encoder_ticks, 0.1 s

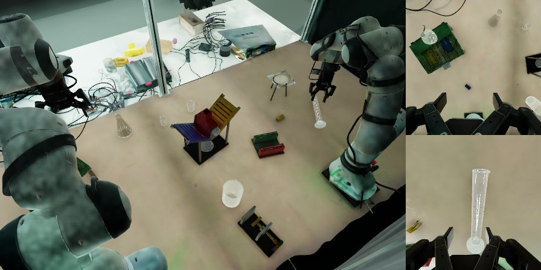R joints 9 26 -40 -122 24 112 -13, 399 -722 86, -32 31 -90, -58 -81 -7, 64. L joints -1 -5 -4 -92 0 85 -1, 514 494 498, -6 0 -100, -4 -100 0, 88. Camera -189 381 1154, 52 -29 -80, -49 -87 0
2149,2343,1595,665,2320,3320,1906,64,2038,1991,2003,996,2049,3021,2033,88

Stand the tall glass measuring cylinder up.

2140,2386,1587,712,2300,3278,1941,64,2038,1991,2003,996,2049,3021,2033,88
